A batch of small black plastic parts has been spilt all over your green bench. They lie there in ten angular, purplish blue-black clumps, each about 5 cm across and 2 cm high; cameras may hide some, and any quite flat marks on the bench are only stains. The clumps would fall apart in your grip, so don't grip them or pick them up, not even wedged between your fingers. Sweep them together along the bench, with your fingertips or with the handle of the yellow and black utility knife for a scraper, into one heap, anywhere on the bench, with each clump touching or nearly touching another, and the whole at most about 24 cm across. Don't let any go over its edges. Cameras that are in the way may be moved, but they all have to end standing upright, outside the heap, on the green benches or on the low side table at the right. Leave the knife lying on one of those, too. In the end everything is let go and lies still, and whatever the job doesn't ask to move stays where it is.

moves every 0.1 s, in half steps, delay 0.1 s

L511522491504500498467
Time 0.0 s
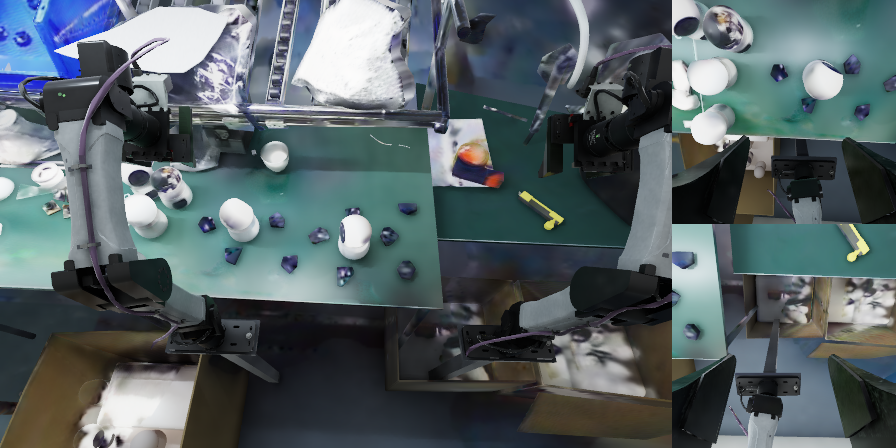C561 R618642360499590544600503495087 L417641370499584554600504496087

L523542482508500496467
L532558473512500497480
L536550477523500499500
L530534490526498499500
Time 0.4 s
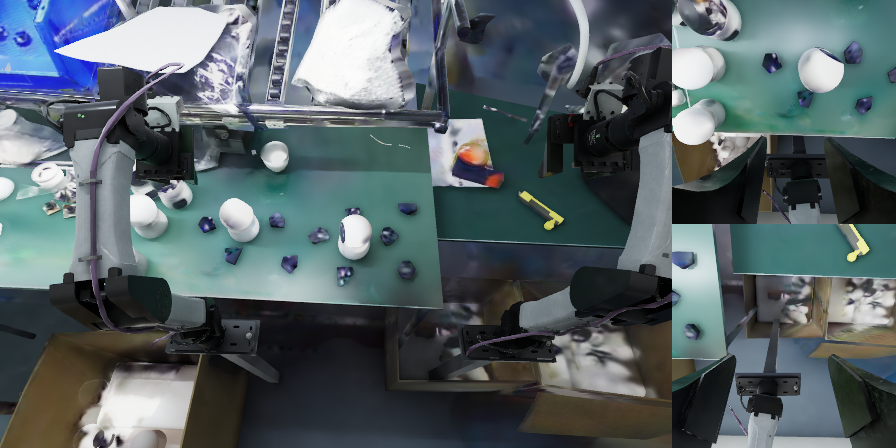C561 R618642360499590544600503495087 L421652365501586551600502494054

L527538497526496499500
L523546502524494500500
L523548499520494500500
L522546501523494499500
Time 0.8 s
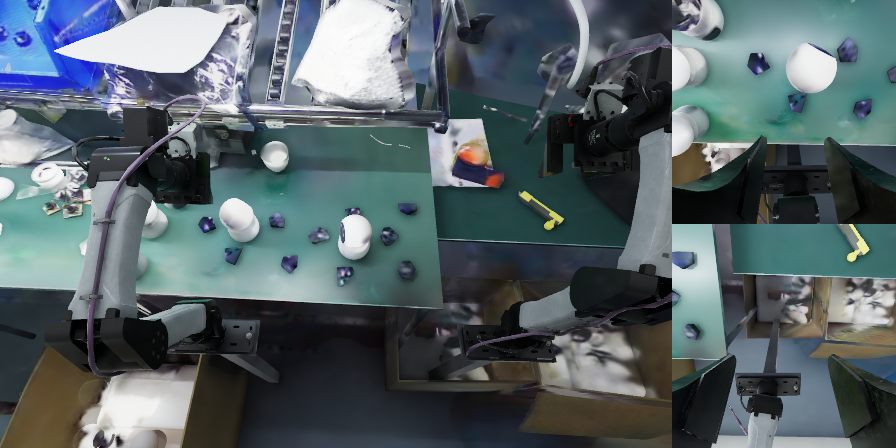C561 R618642360499590544600503495087 L426662361503583556600502492054

L518546506526492499500
L516544505523492499500
L515548506523492499500
L515550511524492500500
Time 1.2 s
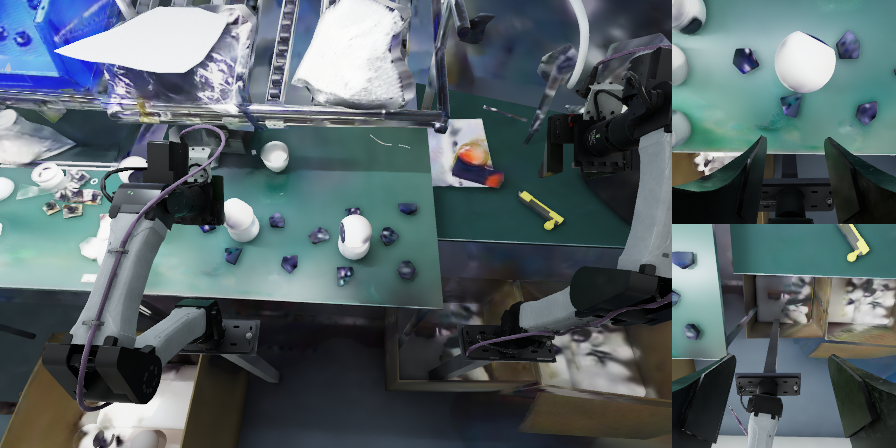C561 R618642360499590544600503495087 L430674357503580560600502493054

L513548509523494499500
L511548513523494499500
L510550517524492498500
L510548517524494498500
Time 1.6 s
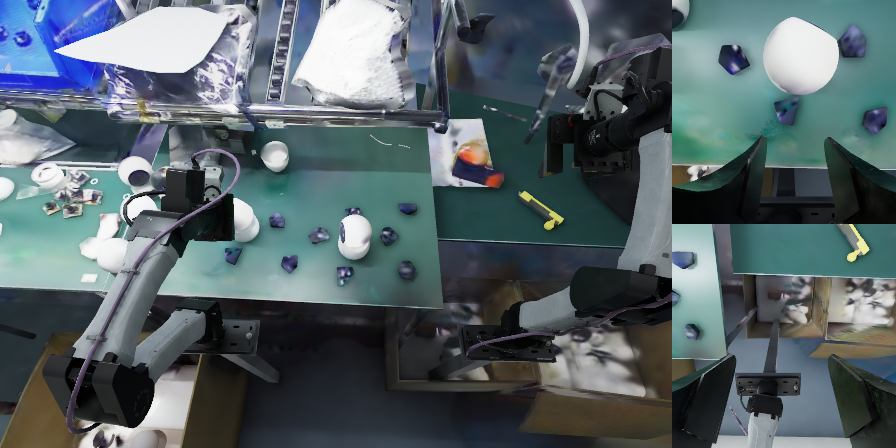C561 R618642360499590544600503495087 L432686355502577564600504493054

L509550521524494498500
L507544527525494496500
L507542527524494498500
L504518528522494496500
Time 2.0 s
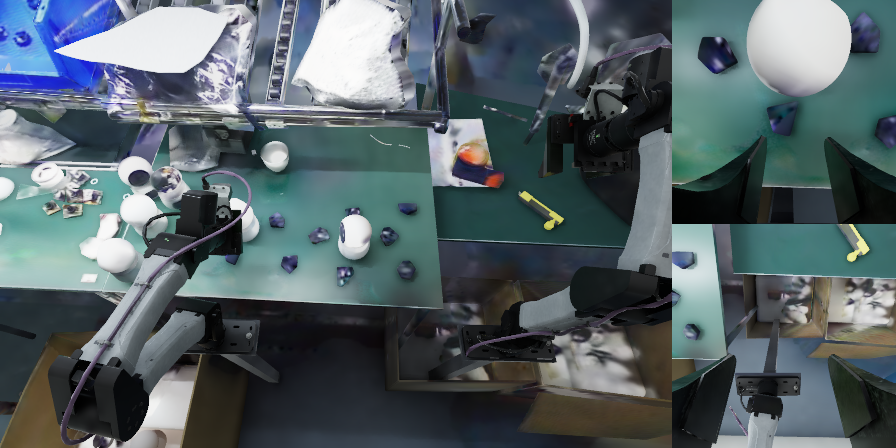C561 R618642360499590544600503495087 L433699354502574567600504493054

L505508531522494496500
L502504531522494496500
L501512526520496497500
L502512521518496499500
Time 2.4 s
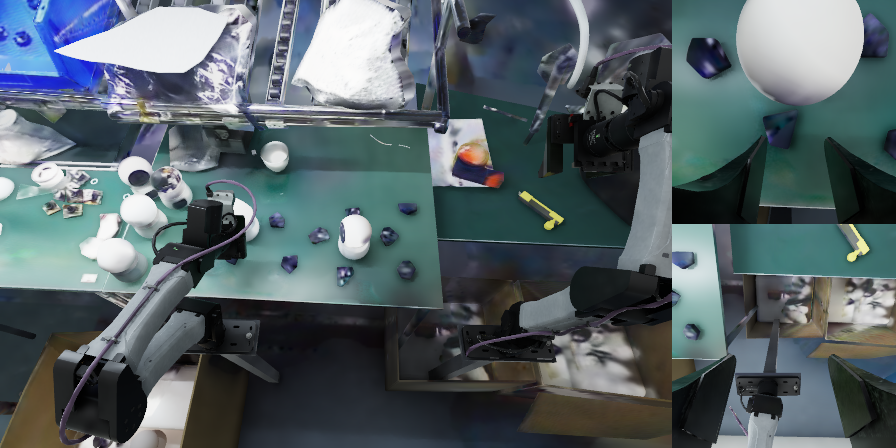C561 R618642360499590544600503495087 L433704355501571570600504494054

L504504522518496499500
L502494521517496497500
L502492521517496497500
L500496520517496497500
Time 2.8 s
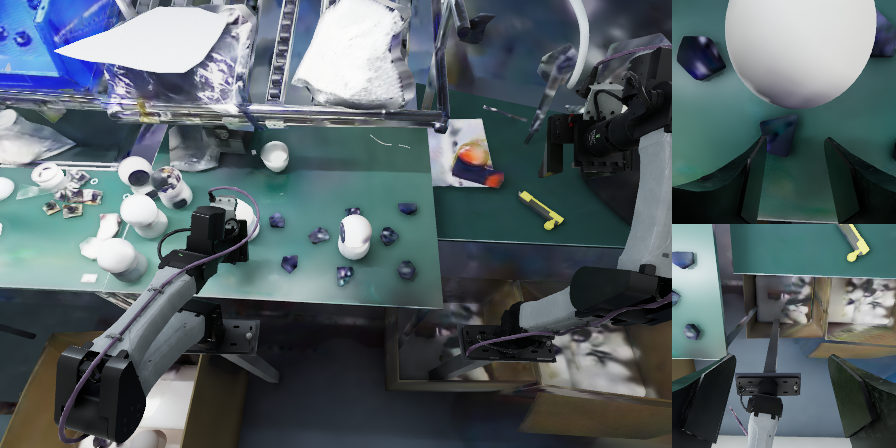C561 R618642360499590544600503495087 L434708356502569573600504494054

L500502517517496497500
L500502517517496497500
L500492520517496497500
L502484521514496498500
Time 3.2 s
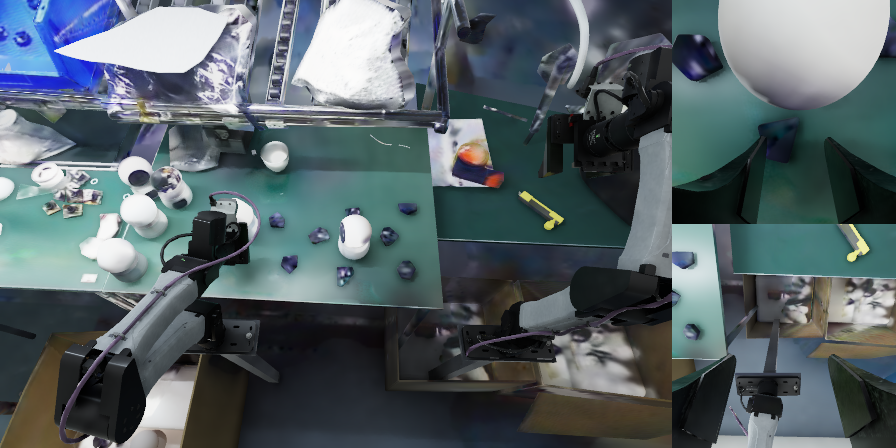C561 R618642360499590544600503495087 L434711356502567574600504494054

L500480520514496498500
L501484516511496498500
L501486513510498497500
L501486513508498499500
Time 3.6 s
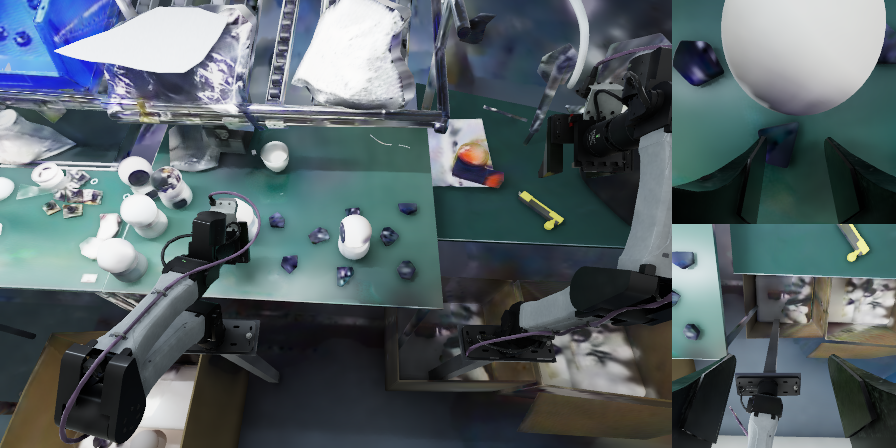C561 R618642360499590544600503495087 L434710357502565576600504495054

L500488510508498499500
L498492506
L500496503
hold
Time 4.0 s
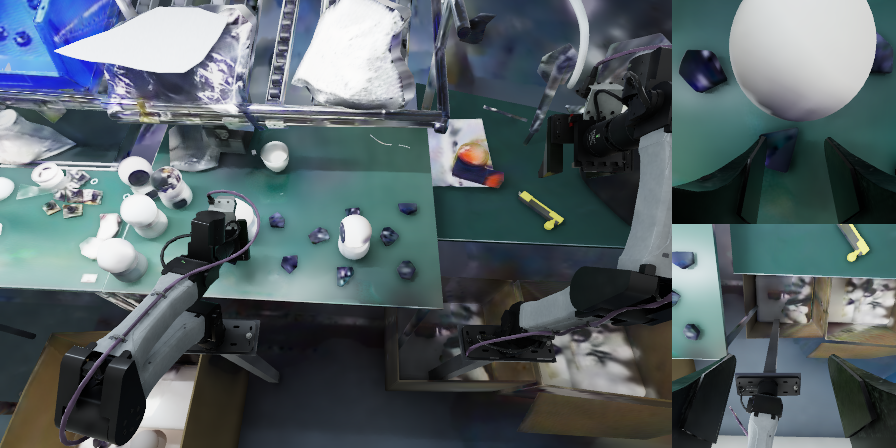C561 R618642360499590544600503495087 L434709359501562579600503496054

hold
hold
L500512507
L500520517497502500500
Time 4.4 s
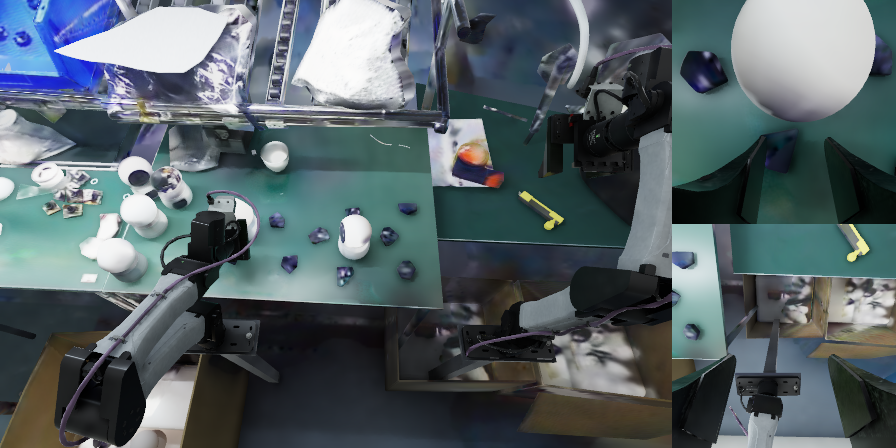C561 R618642360499590544600503495087 L434708359501561579600503496054

L499522529
L503522534
L502514541503500500500
L506508546506498499500
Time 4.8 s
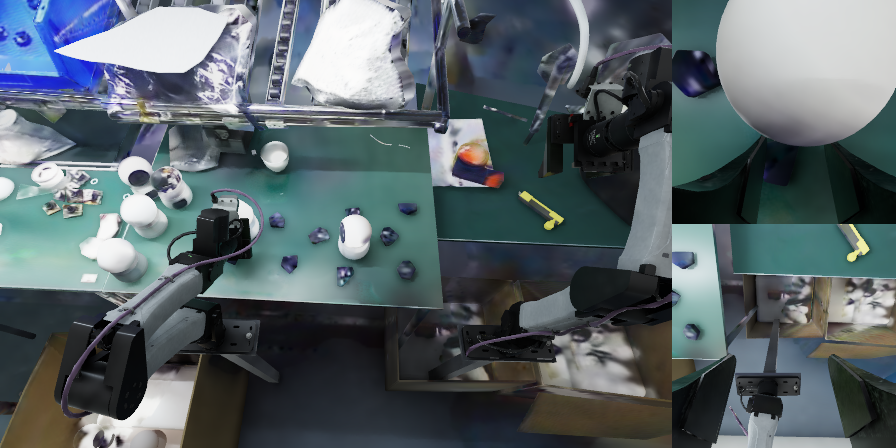C561 R618642360499590544600503495087 L434714361500565576600504497054

L505498558508490499500
L507488569508486499500
L505474582511478498500
L505472585511476498500
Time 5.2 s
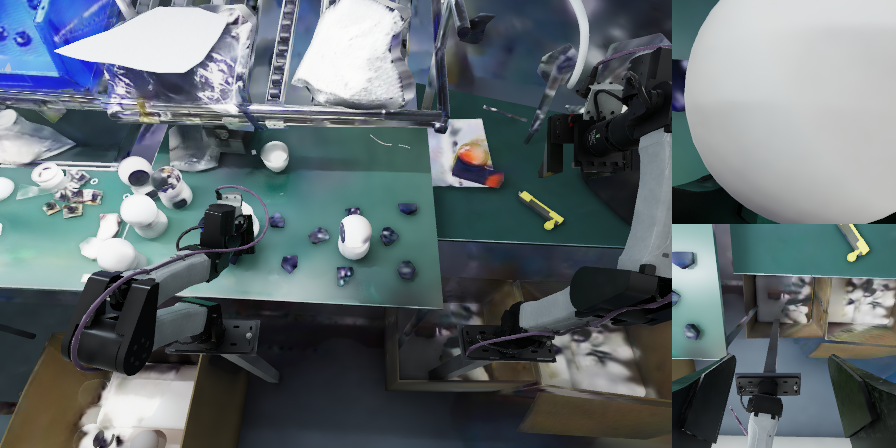C561 R618642360499590544600503495087 L434718366497567574600505501054

L499472586513474499500
L497472586513472499500
L495472585513472499500
L493474584510472500500
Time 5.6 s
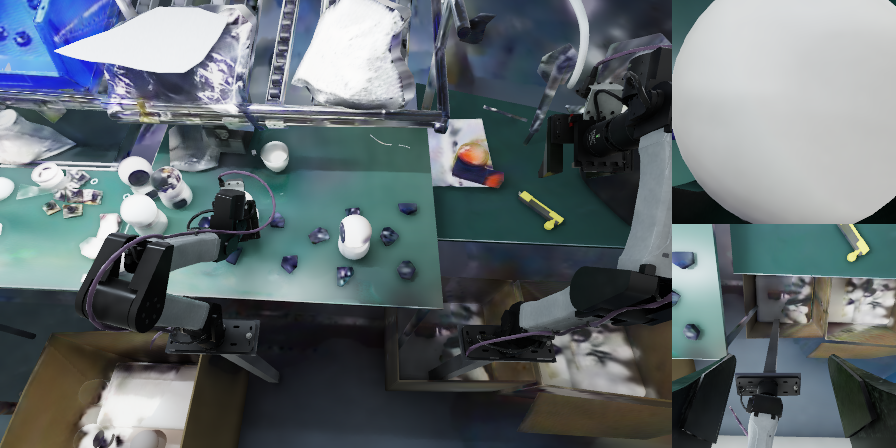C561 R618642360499590544600503495087 L434717376488566574599505512055

L489476583510472500500
L490480582508474499500
L488482575507474500500
L487484572506476499500
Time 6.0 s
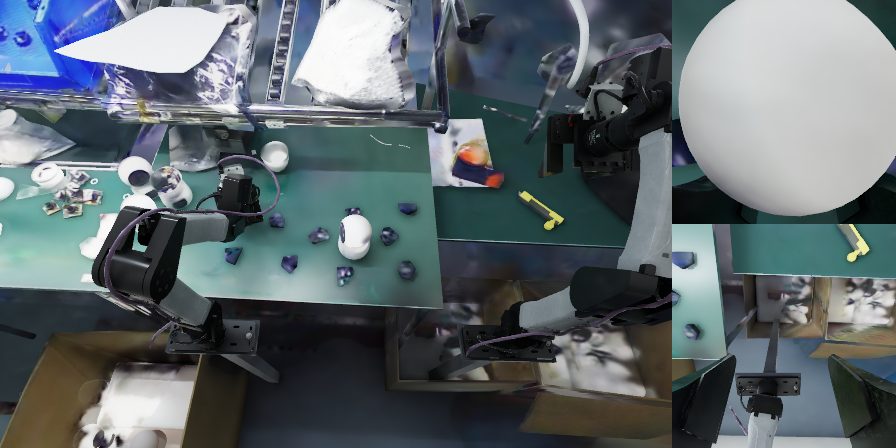C561 R618642360499590544600503495087 L433716386478564574597505524055

L485488561504478501500
L484492550502480501500
L488494523500486500500
L492492501499490502500
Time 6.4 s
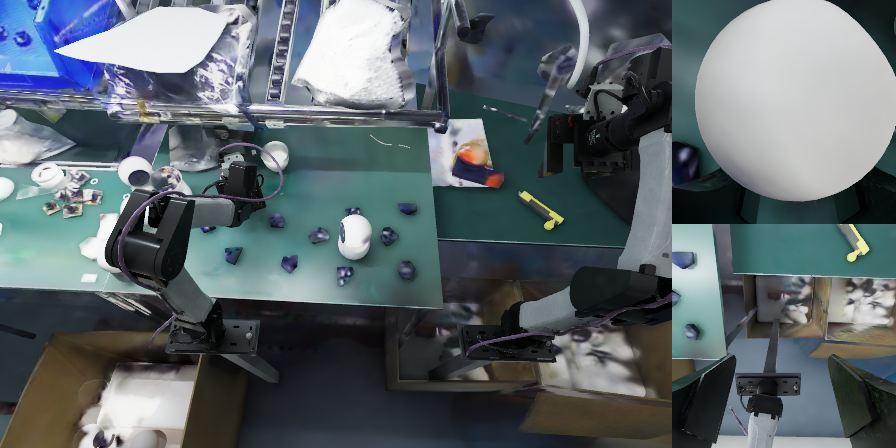C561 R618642360499590544600503495087 L433714394473562573595504532055

L500482480499492502500
L503470465498494503500
L495454459496484502471
L485452459490474500471
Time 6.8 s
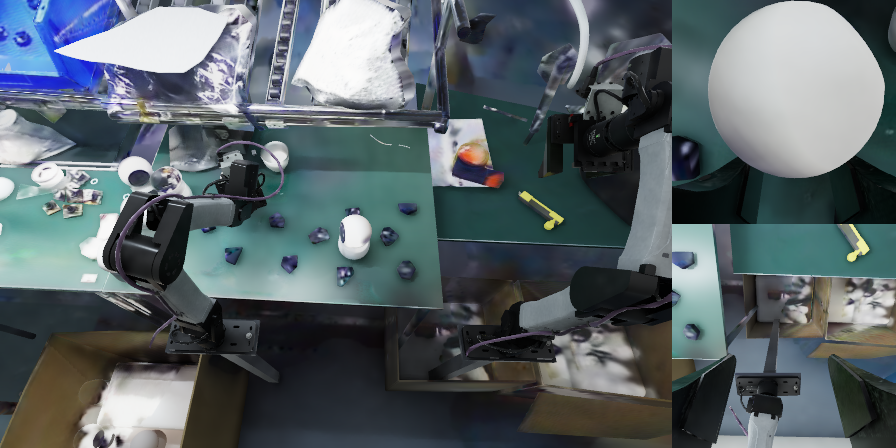C561 R618642360499590544600503495087 L434711393471561574594502535049

L460462446484464501483
L444464437483458500500
L445468440486464499500
L446478446486460499500
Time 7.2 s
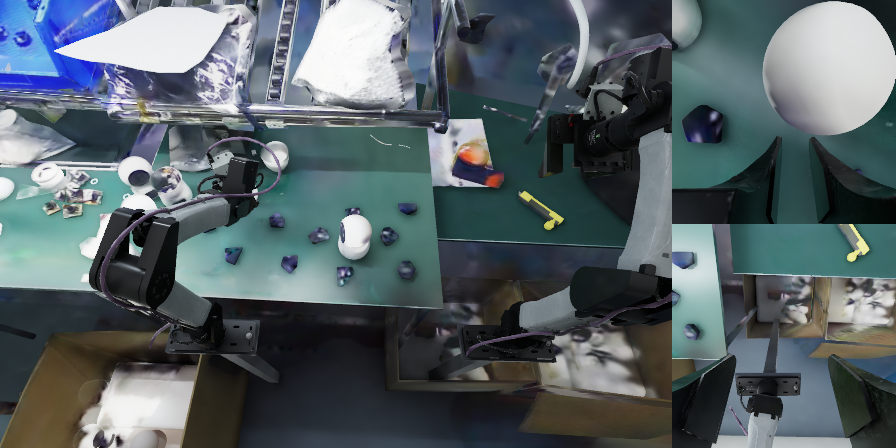C561 R618642360499590544600503495087 L431705386463564567588502547026

L441486455484454498500
L437492457485448497500
L432492458485444497500
L429496458484444495500
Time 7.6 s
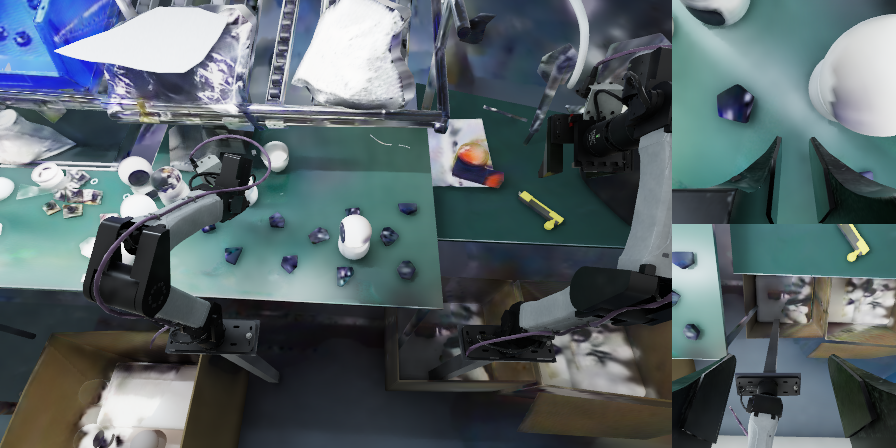C561 R618642360499590544600503495087 L425703380452567556577501564026

L428498460484444495500
L428504463482444494500
L430506464480446493500
L432504468480446493500
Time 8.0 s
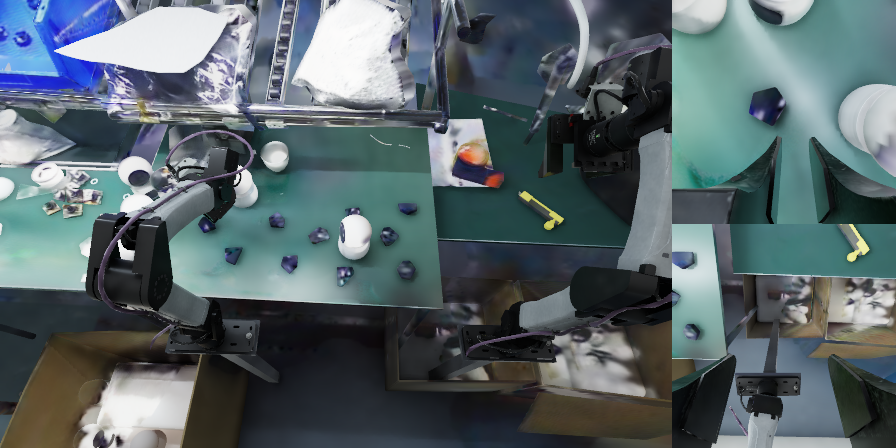C561 R618642360499590544600503495087 L416703377443571540557499582026

L432502471483448493500
L434504472481448491500
L436504473483448490500
L432516478483450490500
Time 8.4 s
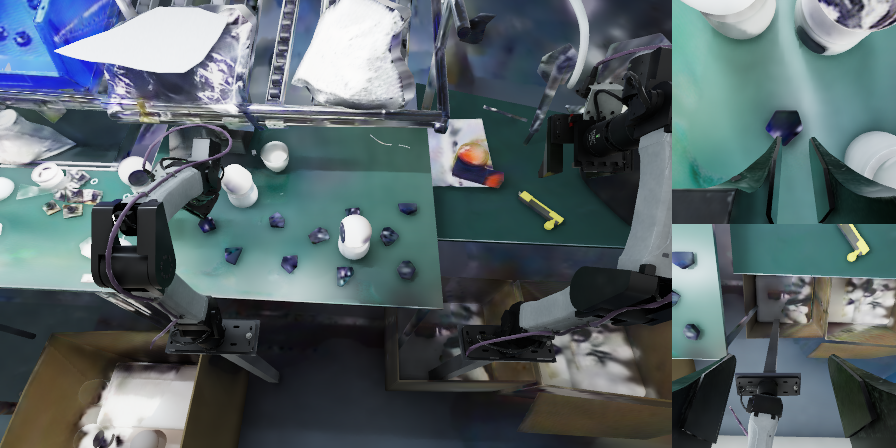C561 R618642360499590544600503495087 L406703377438575523533498594026

L435526480484456488500
L445532480484464488500
L471538479484474488500
L494538481487480491500
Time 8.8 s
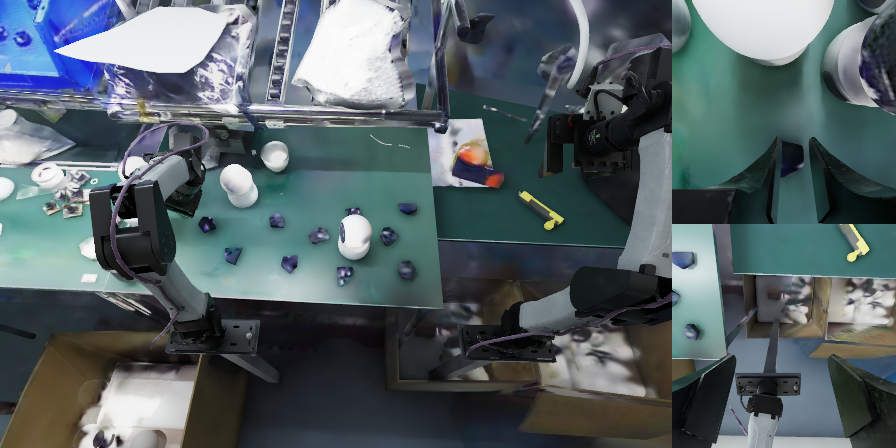C561 R618642360499590544600503495087 L396706377437577508511499599026

L504536481487484491500
L505532484489486492500
L505528484489488492500
L505526484490492493500
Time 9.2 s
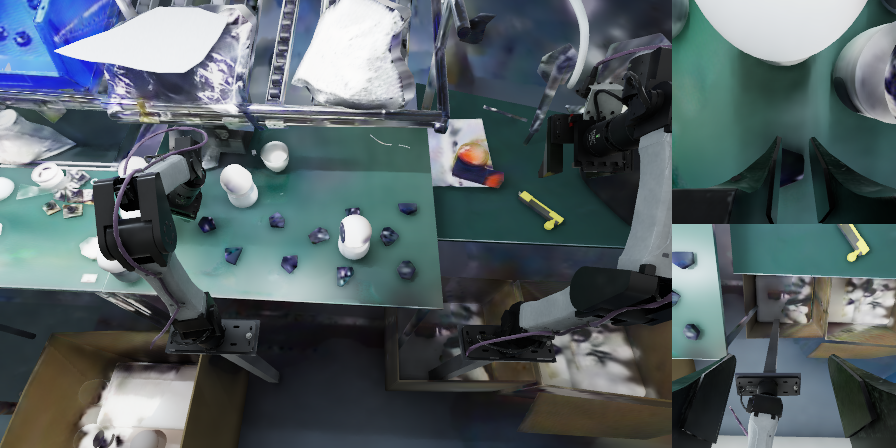C561 R618642360499590544600503495087 L396711376438579502504500600026

L503526485489494495500
L503526485489496495500
L503530482488498496500
L504528481488498496500
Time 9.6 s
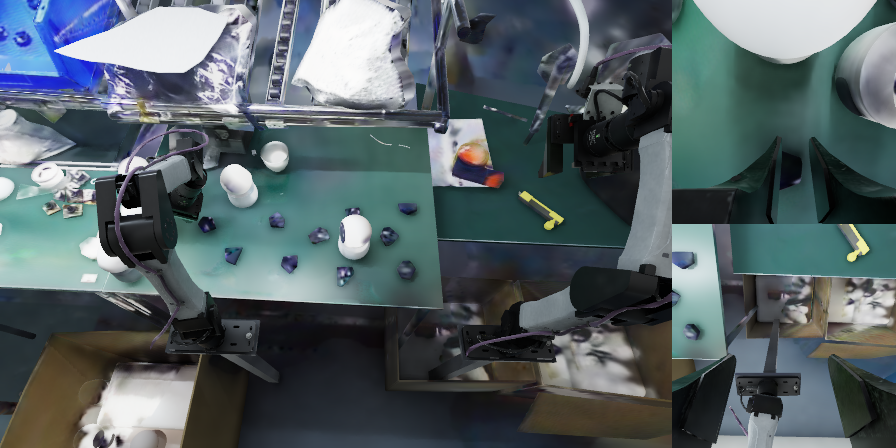C561 R618642360499590544600503495087 L396713377439579502502499600026

L504524478486498495500
L502524474485498494500
L503522472485498494500
L504520474485500494500
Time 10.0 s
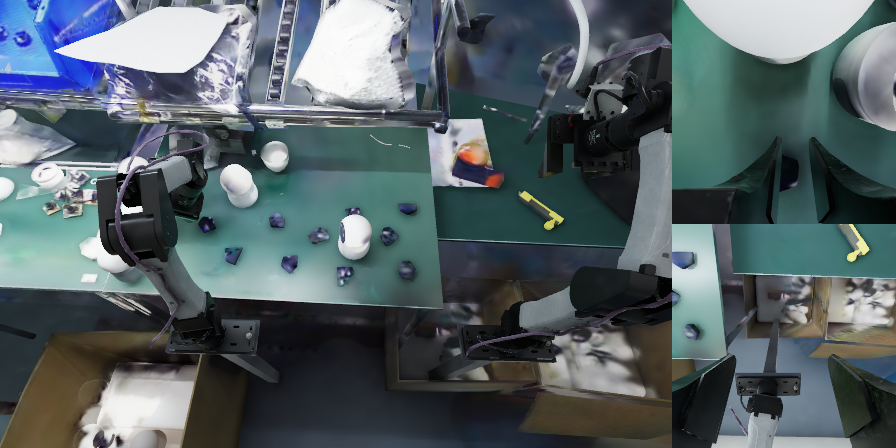C561 R618642360499590544600503495087 L396714378439579502501498600026

L503520472484500495500
L503518472484500495500
L503516472485500497500
L503510475488500496500
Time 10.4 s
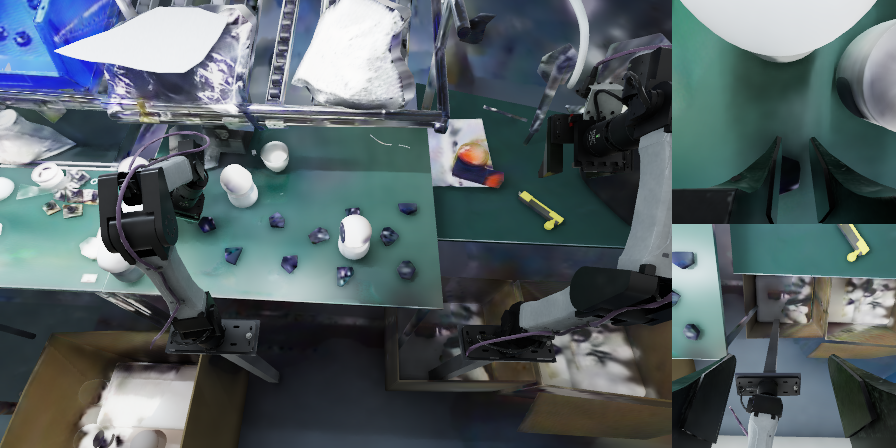C561 R618642360499590544600503495087 L396715377440580501501500600026

L500504480491500499500
L499504484493500500500
L498502489
L497502493
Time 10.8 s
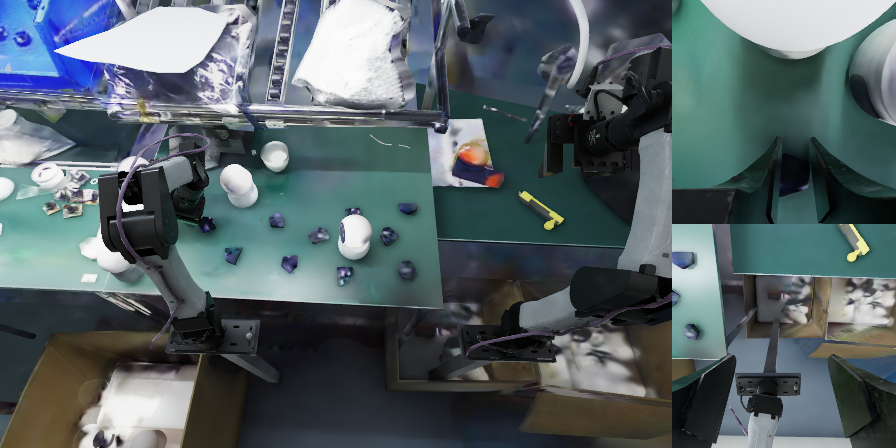C561 R618642360499590544600503495087 L397716375441580498501504600026

hold
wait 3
L499502502
L499506502
L499510502
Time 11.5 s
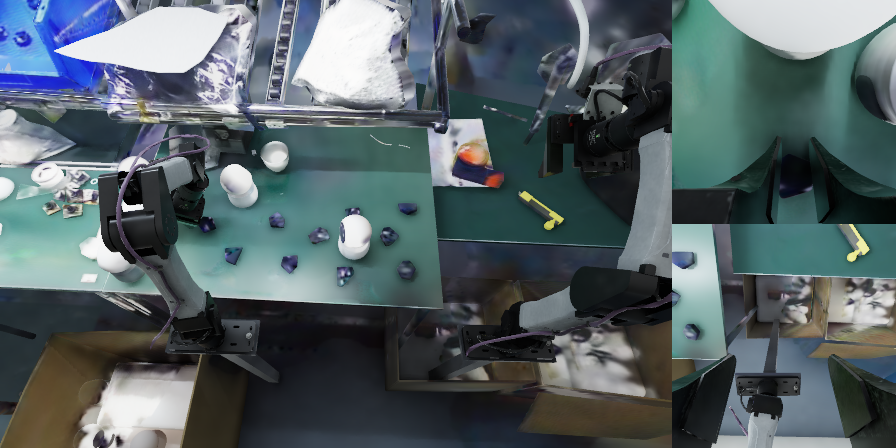C561 R618642360499590544600503495087 L397716374441580497501505600026

L499512504
L497510508
L496510512506500502500
L497510515507500500500
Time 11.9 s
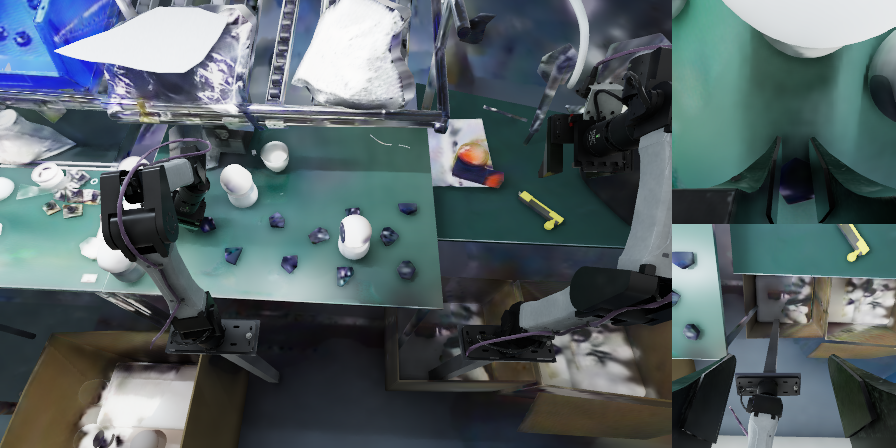C561 R618642360499590544600503495087 L397718372441581494501508600026

L497510515507500500500
L500500500500500500500
hold
L500498500
L502496501
L502494501
L502492501
L502492501
L503490502
L503488502
L503486502
L503486502
L515484503504500501500
L525482506507500500500
L541482508507502500500
L556482511507502500500
